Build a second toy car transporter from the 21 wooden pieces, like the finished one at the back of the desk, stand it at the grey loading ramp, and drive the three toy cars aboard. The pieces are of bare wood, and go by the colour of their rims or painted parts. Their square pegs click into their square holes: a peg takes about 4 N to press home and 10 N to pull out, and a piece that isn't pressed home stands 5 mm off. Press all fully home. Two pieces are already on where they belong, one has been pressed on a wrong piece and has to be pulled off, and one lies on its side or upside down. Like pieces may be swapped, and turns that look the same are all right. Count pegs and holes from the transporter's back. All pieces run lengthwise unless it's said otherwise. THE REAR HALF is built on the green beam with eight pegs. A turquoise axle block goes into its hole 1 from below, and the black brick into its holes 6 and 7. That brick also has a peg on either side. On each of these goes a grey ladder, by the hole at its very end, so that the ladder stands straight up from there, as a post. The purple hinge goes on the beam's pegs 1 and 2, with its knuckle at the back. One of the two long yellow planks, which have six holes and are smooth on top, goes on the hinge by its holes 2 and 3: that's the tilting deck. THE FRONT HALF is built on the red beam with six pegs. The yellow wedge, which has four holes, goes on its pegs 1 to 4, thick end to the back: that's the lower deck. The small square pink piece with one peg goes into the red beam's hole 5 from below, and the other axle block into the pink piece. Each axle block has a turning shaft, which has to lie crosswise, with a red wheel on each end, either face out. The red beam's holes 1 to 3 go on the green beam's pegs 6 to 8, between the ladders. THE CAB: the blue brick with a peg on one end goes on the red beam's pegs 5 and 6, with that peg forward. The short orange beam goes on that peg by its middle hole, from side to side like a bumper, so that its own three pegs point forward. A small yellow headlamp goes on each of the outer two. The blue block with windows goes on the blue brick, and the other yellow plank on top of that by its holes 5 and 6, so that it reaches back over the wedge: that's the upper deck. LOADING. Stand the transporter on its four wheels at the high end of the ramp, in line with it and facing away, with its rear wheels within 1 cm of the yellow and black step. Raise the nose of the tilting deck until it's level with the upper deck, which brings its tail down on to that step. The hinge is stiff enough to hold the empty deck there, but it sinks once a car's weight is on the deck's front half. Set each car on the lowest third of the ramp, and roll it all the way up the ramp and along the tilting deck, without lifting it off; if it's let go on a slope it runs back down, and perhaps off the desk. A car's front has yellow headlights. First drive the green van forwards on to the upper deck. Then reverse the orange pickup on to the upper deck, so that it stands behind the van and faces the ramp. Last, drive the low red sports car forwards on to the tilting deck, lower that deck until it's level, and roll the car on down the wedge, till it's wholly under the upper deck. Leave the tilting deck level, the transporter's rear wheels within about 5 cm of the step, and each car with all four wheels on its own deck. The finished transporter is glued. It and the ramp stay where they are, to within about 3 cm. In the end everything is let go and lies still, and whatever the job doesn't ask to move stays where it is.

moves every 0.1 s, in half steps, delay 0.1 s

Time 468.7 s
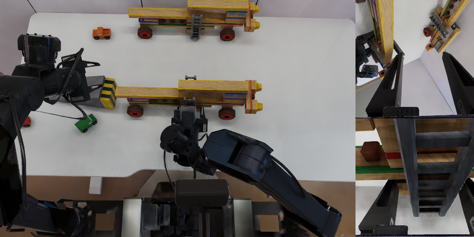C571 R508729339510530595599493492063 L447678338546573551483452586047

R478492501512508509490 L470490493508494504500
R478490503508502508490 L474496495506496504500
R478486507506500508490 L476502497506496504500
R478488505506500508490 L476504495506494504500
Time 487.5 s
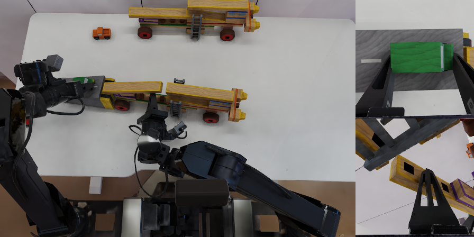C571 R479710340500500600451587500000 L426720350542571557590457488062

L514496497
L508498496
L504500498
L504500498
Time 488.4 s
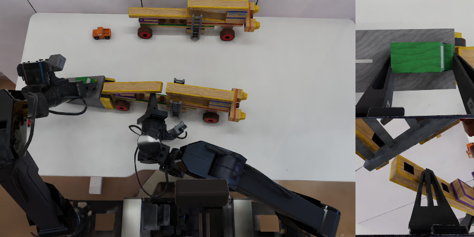C571 R479710340500500600451587500000 L429719350542571556589457487062

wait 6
L522492497
L544484494500502498490
L560478493504508510490
L558476495505510524490
L564474491505510520490
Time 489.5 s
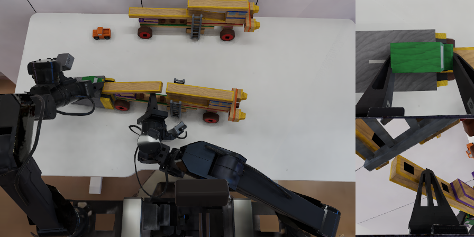C571 R479710340500500600451587500000 L435716349538573557592462487062

L567474489503508512490
L562476491502502502490
L562476491500498496490
L560476491500496496490
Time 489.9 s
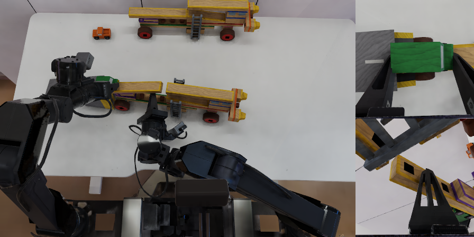C571 R479710340500500600451587500000 L447712347535575557594468485062

L562476491502496498490
L562476491
L564476491
L564476493
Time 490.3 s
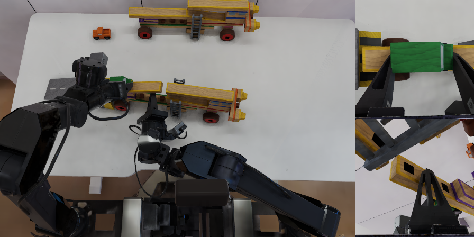C571 R479710340500500600451587500000 L458708345533574558594468488062

L560476493
L540484496
L534486496
L532488497
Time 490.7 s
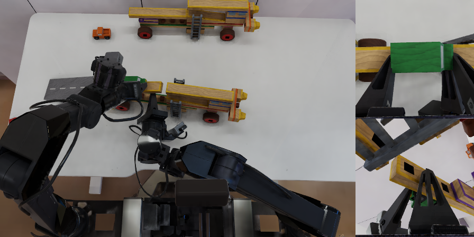C571 R479710340500500600451587500000 L468705344533574558594468488062

L536488498
L528492499
L522494499
L518494499
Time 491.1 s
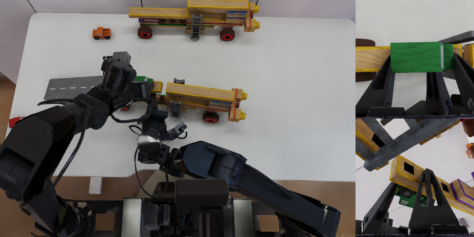C571 R479710340500500600451587500000 L473703343534574558594467487062

L518494501
L516496501
L516496501
L514496501
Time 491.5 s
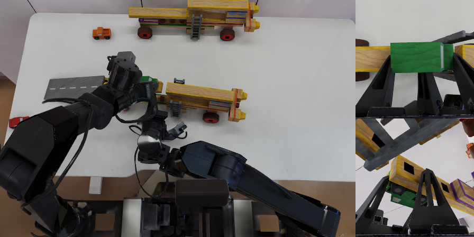C571 R479710340500500600451587500000 L476702342534574558594467487062

L510498500
L504500502
hold
hold
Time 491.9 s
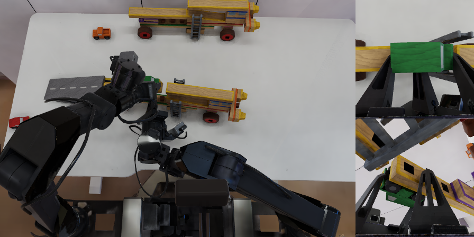C571 R479710340500500600451587500000 L477701342534574558594467487062

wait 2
L520496499
L538490494498500498490
L546490492499502512490
L540494492503502528490
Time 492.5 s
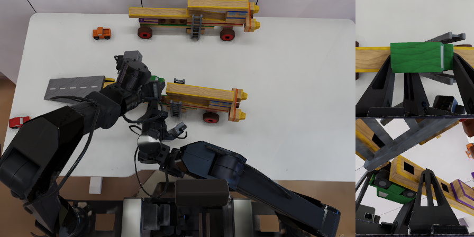C571 R479710340500500600451587500000 L481700342532574558594468488062

L536496494505504532490
L532498493505504532490
L526498495505502532490
L526498495505502532490
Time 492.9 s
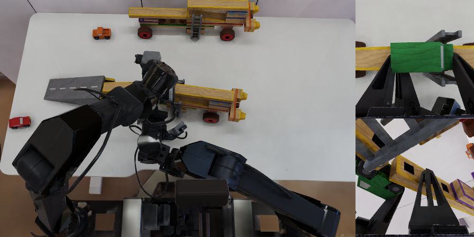C571 R479710340500500600451587500000 L486699341515578561599490488062

L536498494503502528490
L546498494501502522490
L554502492498502502490
L556506493497502482490
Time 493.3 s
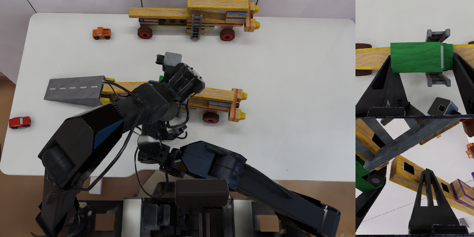C571 R479710340500500600451587500000 L493699340503578562599507487062

L554502492499502486490
L554500492
L562502491
L560502491
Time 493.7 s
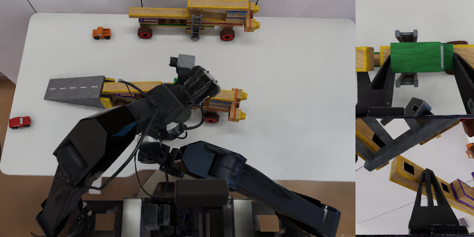C571 R479710340500500600451587500000 L504699339508579561599500487062

L540502494
L532502495
L530500497
L532502495
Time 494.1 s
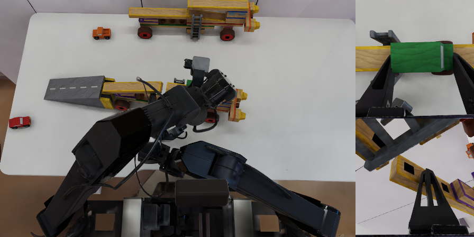C571 R479710340500500600451587500000 L512699338508579561599500487062

L528502495
L522500497
L518502497
L516502499
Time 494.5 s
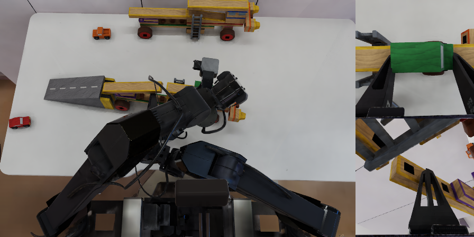C571 R479710340500500600451587500000 L517699337509579561599500486062

L516502499
L516502499
L512502499
L506502498
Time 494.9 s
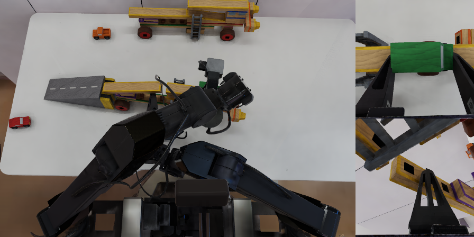C571 R479710340500500600451587500000 L520699337509579561599500486062

hold
hold
hold
L500500500500500500514
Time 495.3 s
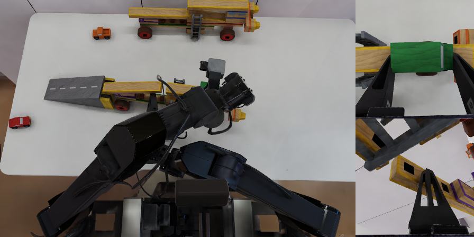C571 R479710340500500600451587500000 L520699337509578561599500486062

L500500500500500500513
L500500500500500500511
hold
L500496502
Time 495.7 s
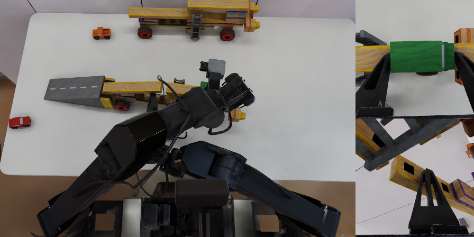C571 R479710340500500600451587500000 L520700336508579561599500486073

L500496500
L498466490
L497436480
L493398488506500490506
L486380499511500484506
L469376515513498481507
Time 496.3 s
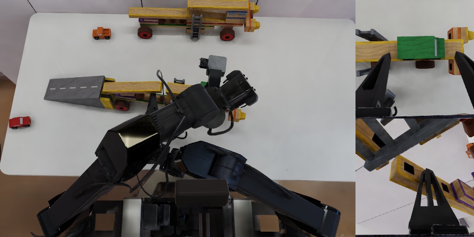C571 R479710340500500600451587500000 L519688333510578561599498486077

L461374528515496475505
L446382540517494475505
L442386543517494477500
L434392543519494481500
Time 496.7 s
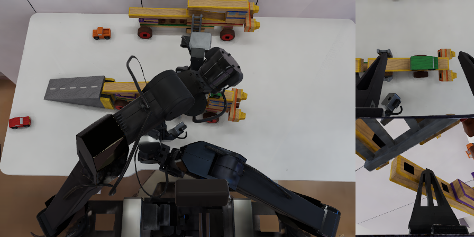C571 R479710340500500600451587500000 L512666338520570569598485487084

L430396547519494481500
L424404549519492483500
L417408554521492487500
L426428551518492491500
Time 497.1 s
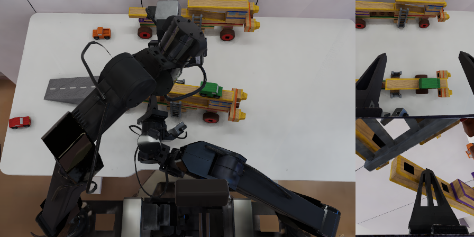C571 R479710340500500600451587500000 L500648347525559577596476487085

L432446547516492493500
L438456543514494497500
L455472530508496498500
L456482536508494500500
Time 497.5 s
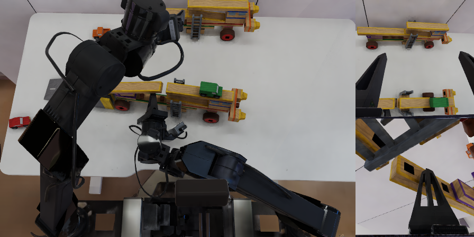C571 R479710340500500600451587500000 L488638355524550583596474488085

L450488546508494502500
L439490557510492502500
L456494542506494502500
L460508540502494504500
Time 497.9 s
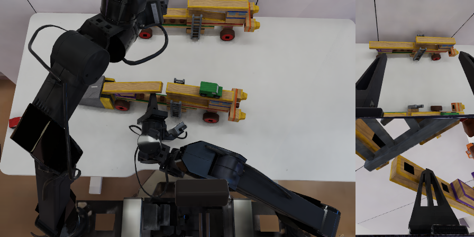C571 R479710340500500600451587500000 L480635363521545587596475489085

L456516550502496506500
L445524562502494508500
L458518544502494506500
L466526543500494506500
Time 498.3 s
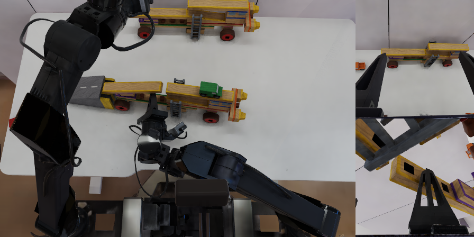C571 R479710340500500600451587500000 L472637372518545588597479491085

L462532546498496506500
L453542556498496508500
L464534542498494506500
L466536537496496504500
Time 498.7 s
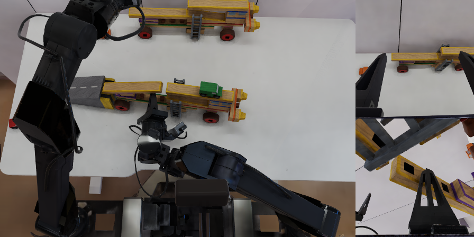C571 R479710340500500600451587500000 L466643380514546588598484493085

L464542540496496506500
L456550548496494508500
L466542535496496506500
L469544533494498506500
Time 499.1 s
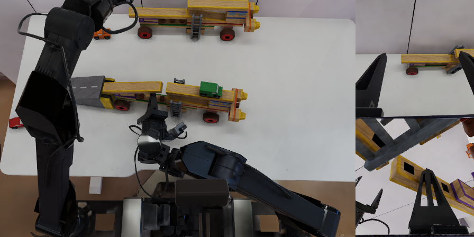C571 R479710340500500600451587500000 L460650387511549587599487495085

L464548534494498506500
L458556542494496506500
L469546531494496504500
L471548527494496504500
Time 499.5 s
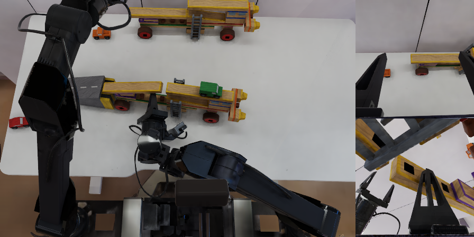C571 R479710340500500600451587500000 L455659393508553585599490497085

L467550529494498506500
L457560532492498506500
L467550525494496504500
L469552523494496504500
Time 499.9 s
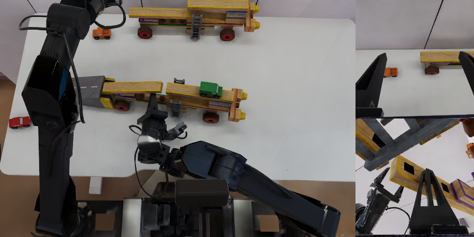C571 R479710340500500600451587500000 L449669398506556582600493498085

L467552523494498504500
L461564526492498506500
L467556521492496504500
L471556517492498502500
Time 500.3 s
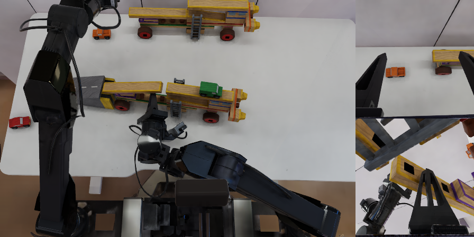C571 R479710340500500600451587500000 L444678402503560580600496499085

L469558517492498504500
L461566518490498504500
L471554515492498504500
L471556513492498504500
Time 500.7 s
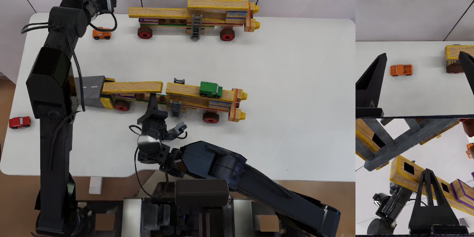C571 R479710340500500600451587500000 L439689405502564577600497500085

L471558511492498502500
L465568512490498502500
L474556507492498502500
L478558505492498502500
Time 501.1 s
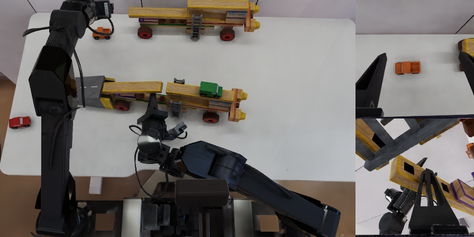C571 R479710340500500600451587500000 L435700407501568573600498501085

L480552503492498502500
L478552505492498502500
L478552503492498502500
L484532503
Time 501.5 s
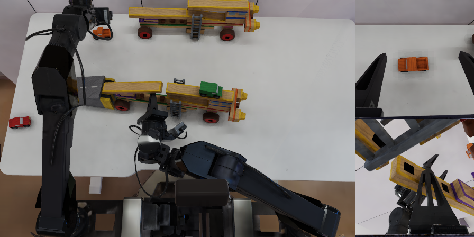C571 R479710340500500600451587500000 L432709408500572569600499501085

L488522501498500502500
L492520502
L492522500498500500500
L490520500
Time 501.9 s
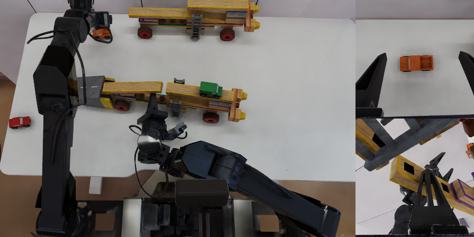C571 R479710340500500600451587500000 L431715408499573568600500501085

L490514502498498500500
L490518502
L492518502
L492516502
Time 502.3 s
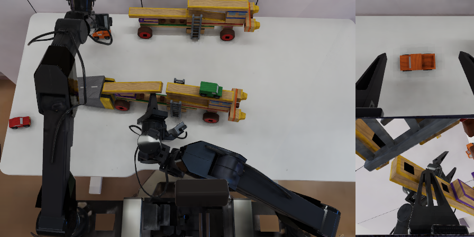C571 R479710340500500600451587500000 L431717408499574567600500501085

L492508500
L492502500
L494500500
L494500502
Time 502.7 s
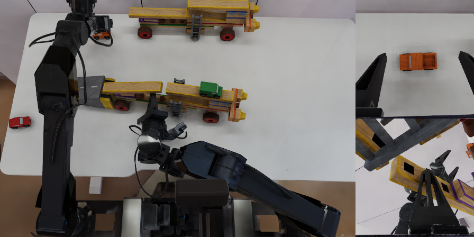C571 R479710340500500600451587500000 L431719408499574567600500501085

L494500502
L494498502
L494498502
L496498500
hold
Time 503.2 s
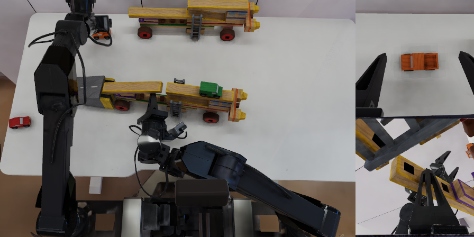C571 R479710340500500600451587500000 L430719408499574567600500502085

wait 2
L500526502498498502500
L500548504
L502548500
L502550496
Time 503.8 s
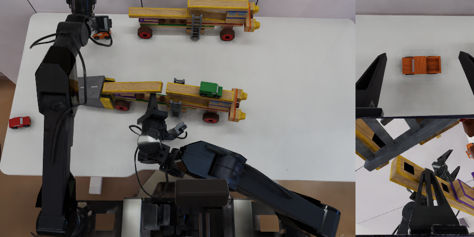C571 R479710340500500600451587500000 L429722409498574567600500503085

L502540500
L502536500500498500500
L502536498
L504532496
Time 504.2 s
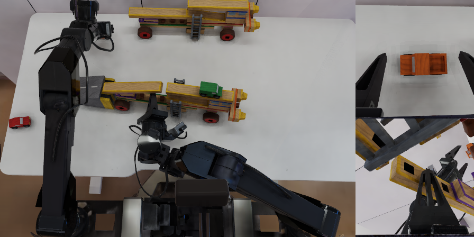C571 R479710340500500600451587500000 L429729409497574567600500503085

L502524498
L502520498
L502520498
L502518498
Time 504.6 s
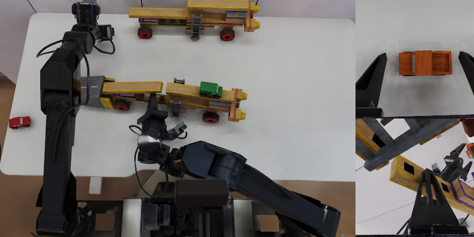C571 R479710340500500600451587500000 L429733409497574567600500504085

L502518498
L502516498
L502514498498500500460
L502510498498500500460
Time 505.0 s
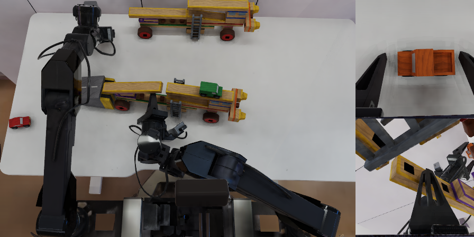C571 R479710340500500600451587500000 L429735409497574567600500504078

L504506500498500500460
L504504500500500500460
L502504500500500500460
L502502498500500500460
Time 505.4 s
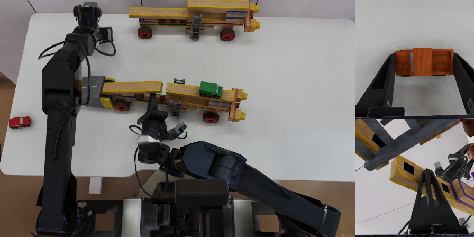C571 R479710340500500600451587500000 L429736409497574567600500504062

hold
hold
hold
hold
